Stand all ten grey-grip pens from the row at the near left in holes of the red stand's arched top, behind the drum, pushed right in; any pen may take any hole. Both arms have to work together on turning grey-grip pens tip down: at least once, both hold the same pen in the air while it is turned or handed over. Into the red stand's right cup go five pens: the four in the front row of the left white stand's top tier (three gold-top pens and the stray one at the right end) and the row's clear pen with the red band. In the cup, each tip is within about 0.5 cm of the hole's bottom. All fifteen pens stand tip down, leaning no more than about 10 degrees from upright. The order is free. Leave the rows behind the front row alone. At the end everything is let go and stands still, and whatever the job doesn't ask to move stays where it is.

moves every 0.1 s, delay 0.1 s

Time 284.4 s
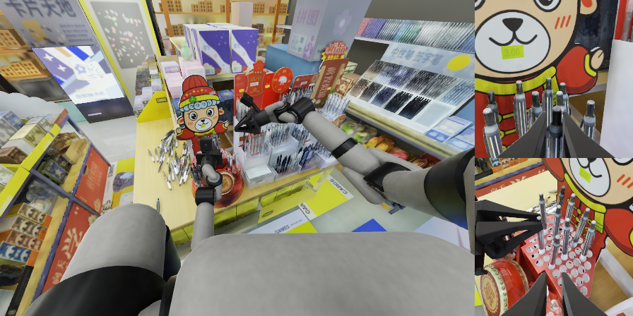C544 R499588379416553511513501599011e586567298 L474603377499490599600501502012e478612243

L500507500
L500508500
L501511500
L501512500
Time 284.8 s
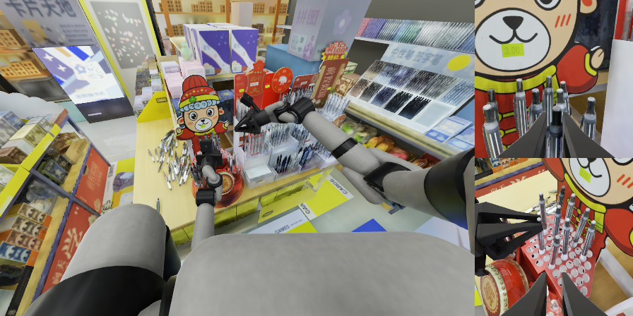C544 R499588379416553511513501599011e586567298 L474603377498488599600501502012e479612243

L500500500500500500490
hold
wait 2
L500501500500500500514
L500501500500500500508
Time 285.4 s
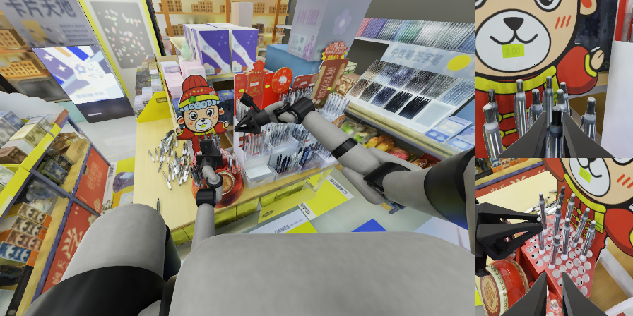C544 R499588379416553511513501599011e586567298 L474603377498487599600501502012e479612243

L500501500500500500507
hold
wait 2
L500488498
L500477495
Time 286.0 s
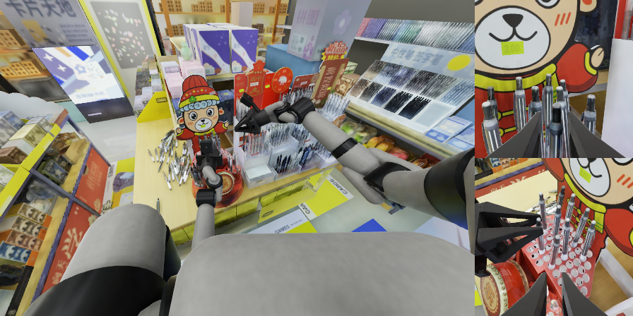C544 R499588379416553511513501599011e586567298 L474604377498488599600501502019e479612243

L488466491498500499500
L477466489495500499500
L467477490494500500500
L467490493493501500500
